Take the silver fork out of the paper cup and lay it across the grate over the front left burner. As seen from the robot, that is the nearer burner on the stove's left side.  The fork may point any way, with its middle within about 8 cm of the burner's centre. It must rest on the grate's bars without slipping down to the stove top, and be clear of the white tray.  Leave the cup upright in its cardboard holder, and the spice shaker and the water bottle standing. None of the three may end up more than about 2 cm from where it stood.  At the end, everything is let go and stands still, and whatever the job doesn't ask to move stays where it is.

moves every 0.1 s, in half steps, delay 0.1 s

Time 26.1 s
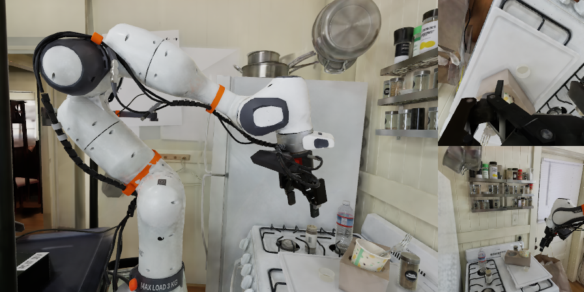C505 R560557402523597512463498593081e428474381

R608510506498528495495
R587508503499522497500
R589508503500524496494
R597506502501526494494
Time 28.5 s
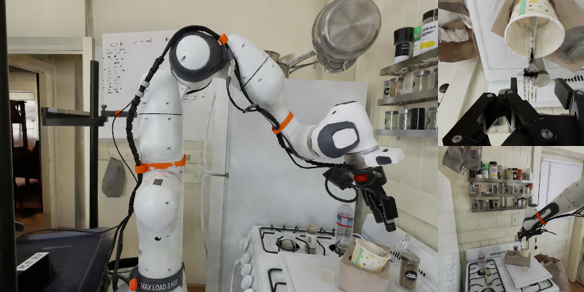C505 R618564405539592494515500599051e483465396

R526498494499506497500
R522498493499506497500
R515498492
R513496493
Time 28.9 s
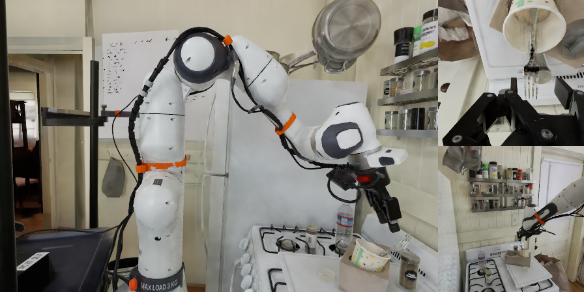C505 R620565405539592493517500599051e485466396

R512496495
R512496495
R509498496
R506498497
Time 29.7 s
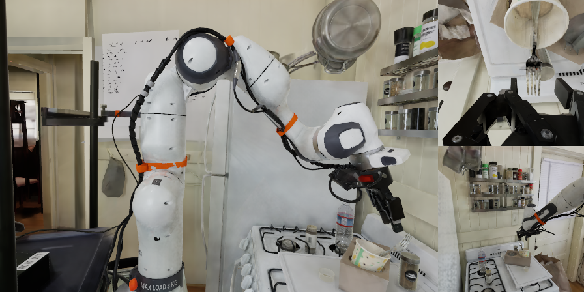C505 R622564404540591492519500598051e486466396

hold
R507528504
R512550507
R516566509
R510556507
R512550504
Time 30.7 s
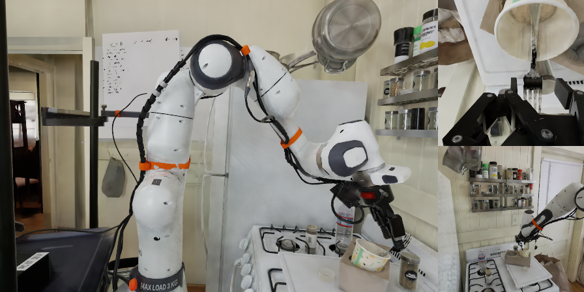C505 R625577406540592493518500598051e494469397

R512520495
R512518495
R512518495
R510518494
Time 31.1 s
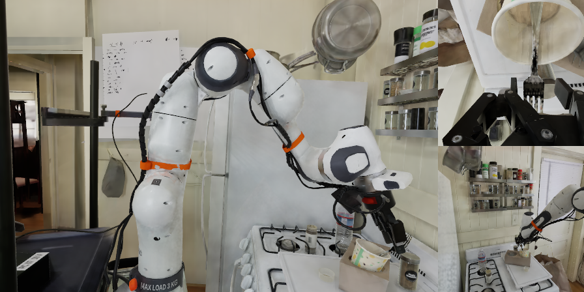C505 R626580406540592493518500598051e497470397

R508512493
R506506494
R504500493
R503498495
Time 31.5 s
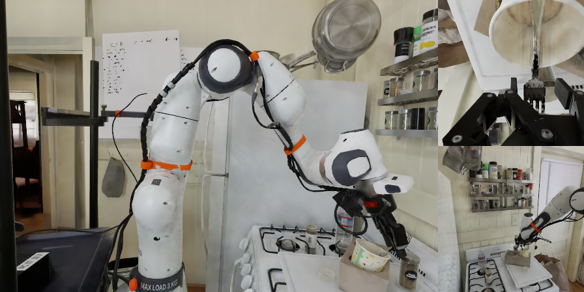C505 R627582405540592493518500598051e499471397

R501498494
R501498494
R501500494
R500500496
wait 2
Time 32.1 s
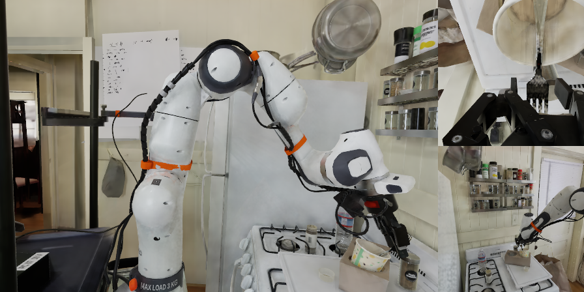C505 R628582404540591492519500598051e499471397

R500500504
R500500504
hold
hold
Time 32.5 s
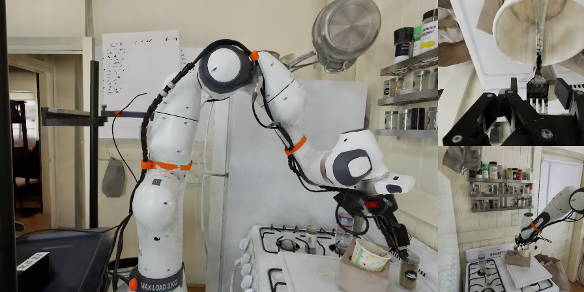C505 R628582405540591492519500598051e499471397

hold
hold
hold
R500500500500502500460
R500500500500502500460
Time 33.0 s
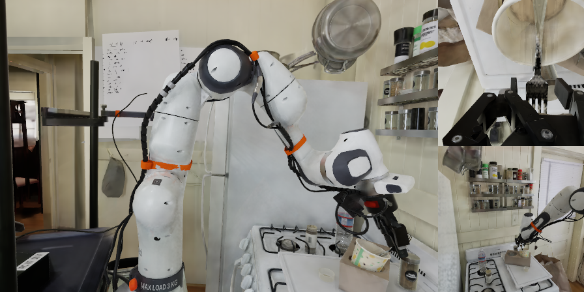C505 R628582405540591492519500598050e499471397

R500500500500500500460
R500500500500500500461
R500500500500500500469
R500500500500500500474
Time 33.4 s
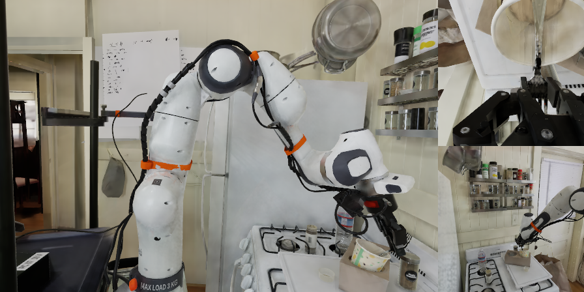C505 R628582405540591492519500598027e499471397

R500500500500500500474
R500500500500500500474
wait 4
R513480498
R525458495
R541430490500500504490
R550412488500500509490
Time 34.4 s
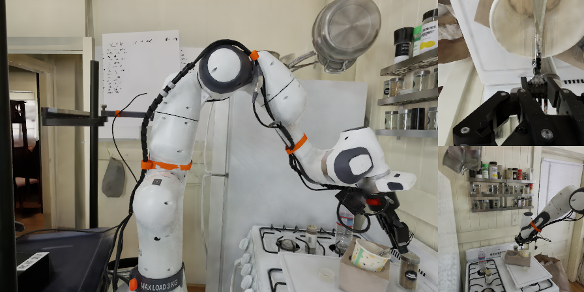C505 R630579405541591492519500598027e499471397

R557398487503498524490
R561392487508496536490
R545408517510490544490
R531428548510482549490
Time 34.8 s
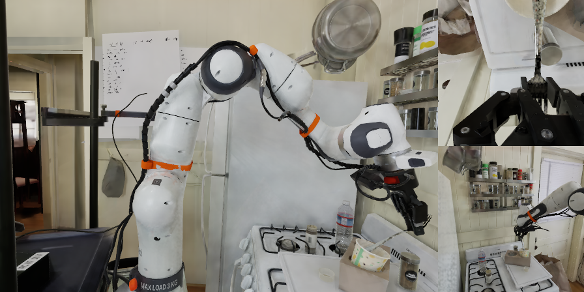C505 R637563402532594491522502598027e501472398

R503470579508476540490
R483502595506474531490
R465522599506474523490
R463522578507478517490
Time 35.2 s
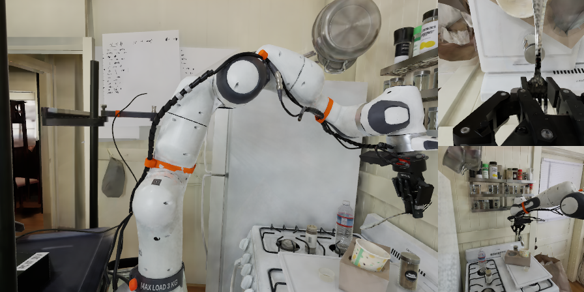C505 R638557410516598493514505599027e509476399

R453518575505478516490
R446514575505478516490
R435516583505476516490
R443514569506480514490
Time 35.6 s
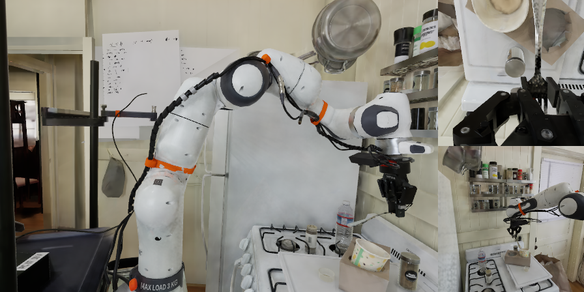C505 R634561420511599494506506600027e510477402

R437516571504480514490
R433516571503478515490
R423518579502476517490
R432512563503480515490
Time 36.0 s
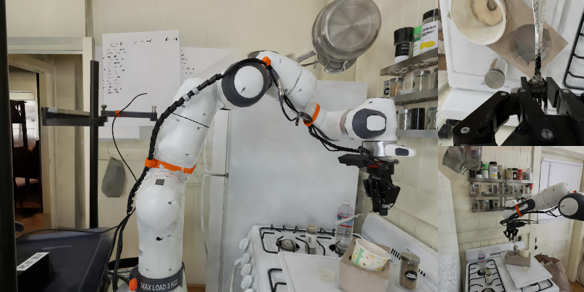C505 R629564430507600494499506600027e509477404

R431512565503478515490
R428512566503478515490
R424514575502476517490
R433510562503480515490
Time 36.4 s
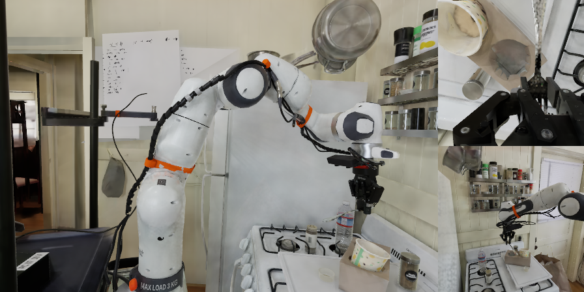C505 R622567440503600494491506599027e508477406

R432512563501480514490
R431514565503478515490
R426518574502476517490
R437514559501480514490
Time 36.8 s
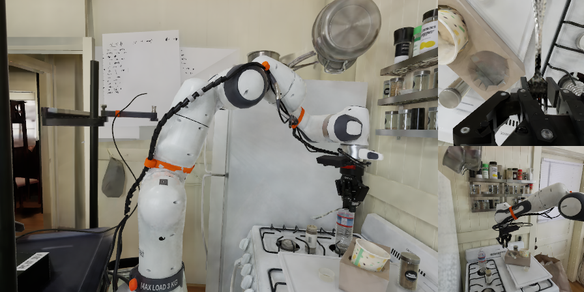C505 R615569450499600493483507598027e508477409

R436514564501480514490
R436516565502478517490
R429520573501476519490
R441514559502480517490
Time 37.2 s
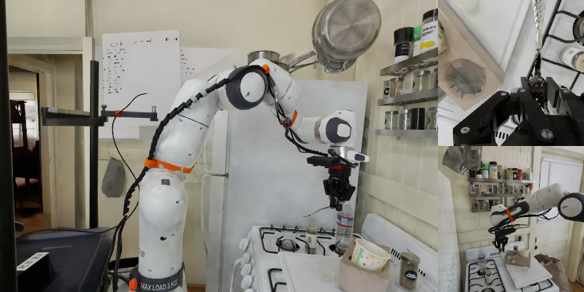C505 R609572459495600492475506597027e508477411

R441514564502480517490
R442512566502478517490
R436514577502476517490
R447510565503480515490
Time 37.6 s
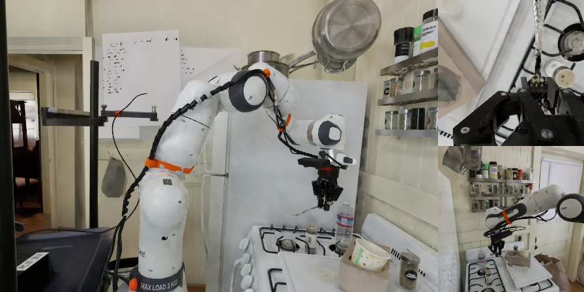C505 R602576468491599491468506594027e508478414

R446514566503480515490
R445516568502480517490
R440520574501480519490
R451516562500482516490
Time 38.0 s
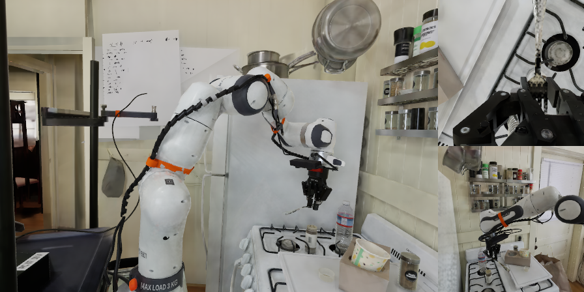C505 R595579478488599489461505592027e509480418

R450522564501484514490
R450528564501486514490
R445534568501486514490
R454526557502488513490
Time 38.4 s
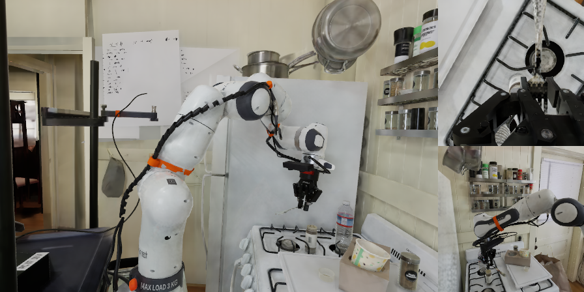C505 R589584487485598488455504589027e511483422

R454532557501490512490
R455538558502492510490
R454544561502494510490
R460538553502496508490
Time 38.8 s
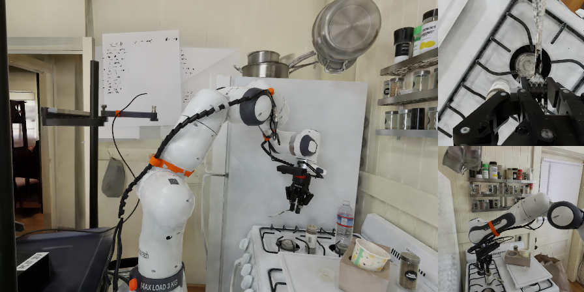C505 R584590495482597486450503587027e513486425

R466536550502496505490
R474532545
R478528541
R481526535
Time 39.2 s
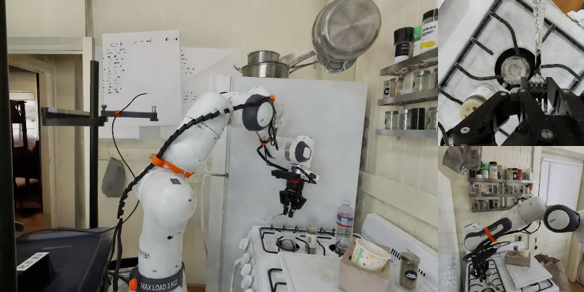C505 R579597500480597485449502586027e514489429

R483520532
R486516526
R485512524
R486510522
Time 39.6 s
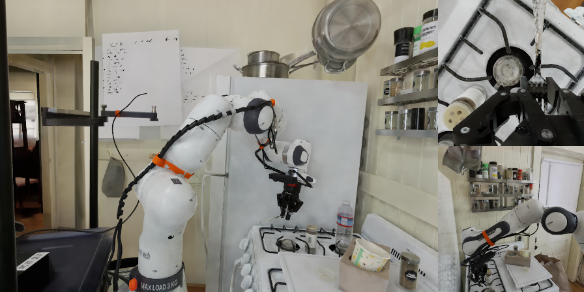C505 R577601504480597485448502586027e515491431

R486508522
R486508522
R487506520
R489502517
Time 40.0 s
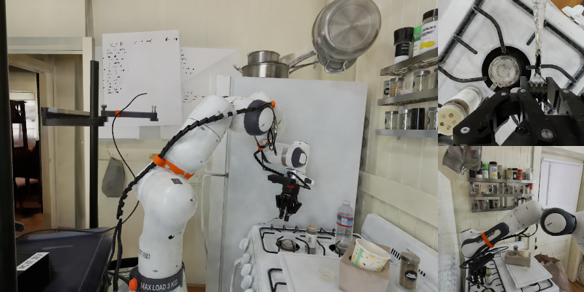C505 R576603505480597485448502586027e515492432

R490498515
R493496512
R493494512
R493496510
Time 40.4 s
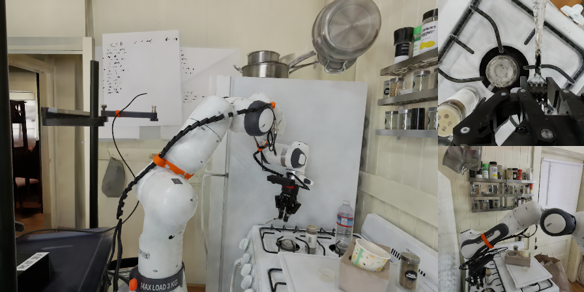C505 R576603506480597486448502586027e515493432

R494498506
hold
hold
hold
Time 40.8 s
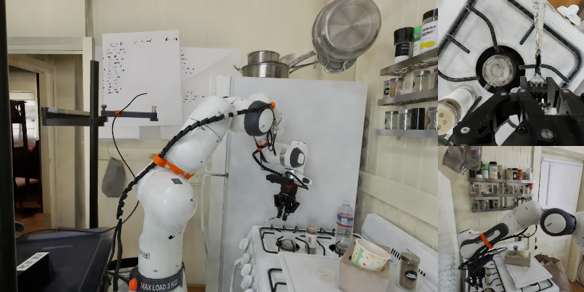C505 R575603507480597486448502585027e515493432

hold
hold
hold
hold
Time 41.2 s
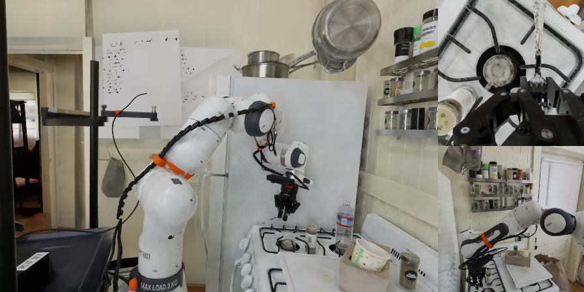C505 R575603507480597486448501586027e516493432

hold
R499520502
R500538500501500503490
R500550500
R500542500
R503538499
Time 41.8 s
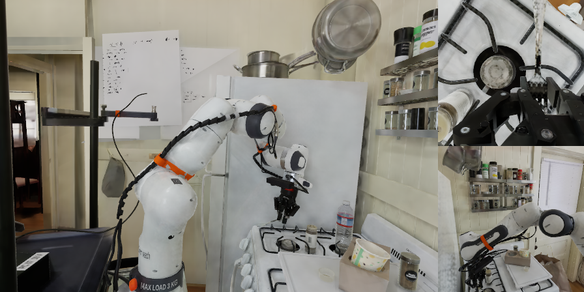C505 R575607507479597487448501586027e517494433

R503530499500498500490
R504526500
R505522498
R505522498
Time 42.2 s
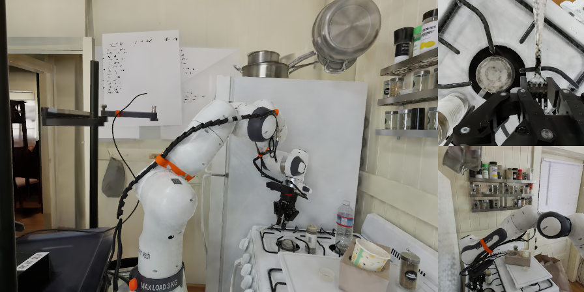C505 R575612507478597487449500586027e518497434

R507520499
R508520498498496499490
R508520498
R508514498
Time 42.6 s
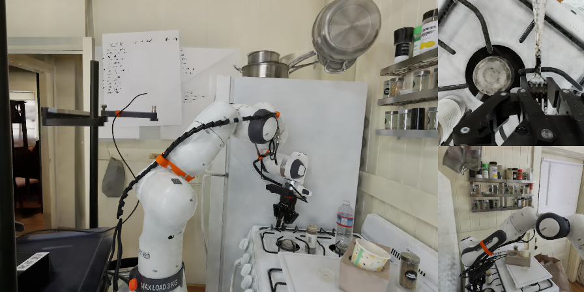C505 R574615508477596487449499586027e519498434

R510510498
R508506498
R509504496
R509502496
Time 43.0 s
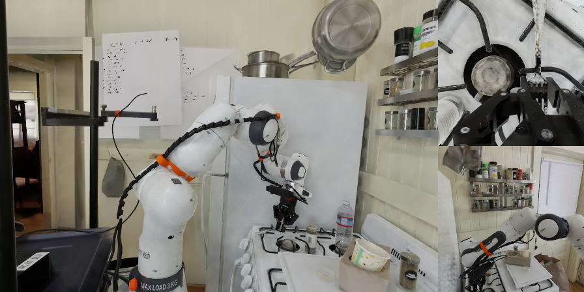C505 R574616508477596487449499586027e520499434

R509500496
R506500497
R505502498
R504502497
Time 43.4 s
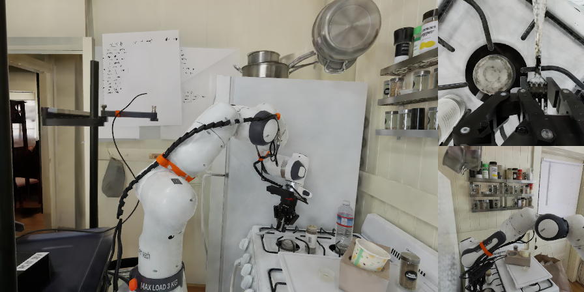C505 R575616507478597487448500586027e519499435

hold
hold
hold
hold
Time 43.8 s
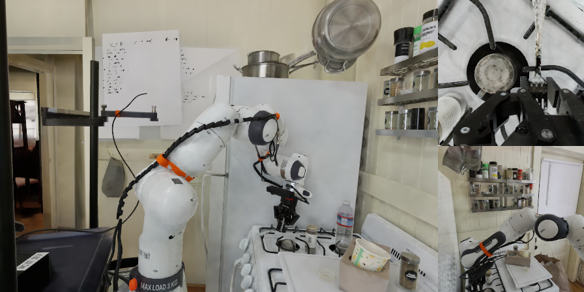C505 R575617507478597486447501585027e519499435

hold
R500500500500500500519
R500500500500500500519
R499500502500500500519
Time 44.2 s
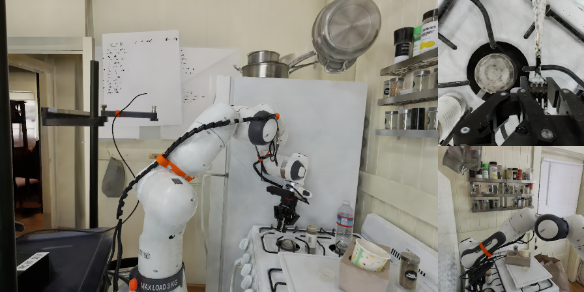C505 R576617507478597486447501585030e519499435

R499500502500500500512
hold
hold
hold
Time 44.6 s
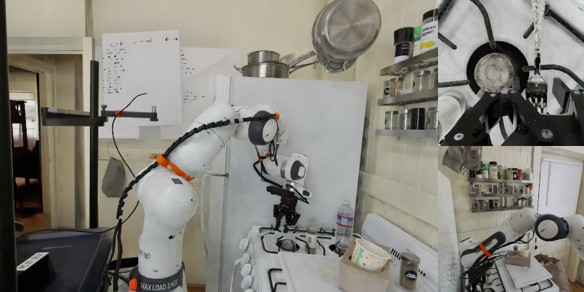C505 R576617507478597486447501585046e519499435

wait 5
R500480500
R500460500
R498426499
R494398494
R488372489
R483360489
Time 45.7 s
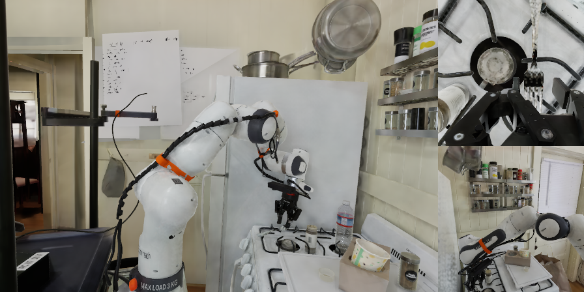C505 R578610509480597486447501585046e518497435

R479394489
R475432491501500507500
R474470493500500509500
R474490493500502509500
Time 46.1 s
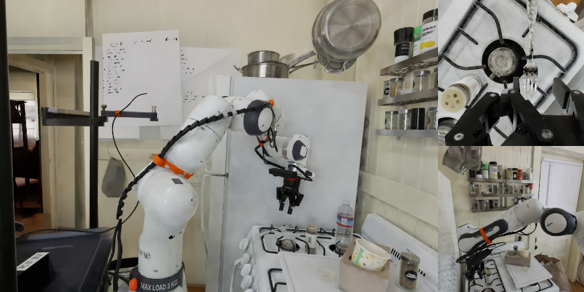C505 R579595508482597486447502585046e515492432

R474494493500502509500
R476494494500502509500
R480494494501500507500
R487494495
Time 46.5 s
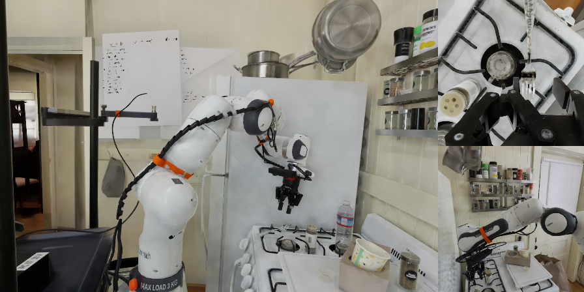C505 R577595508480597486447501585046e514492432

R491494495
R494494494
R497494494
R498494495
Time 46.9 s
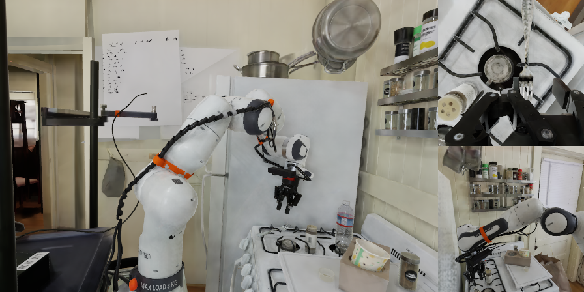C505 R576595508478597486447500585046e514492432

R500496496
hold
hold
hold
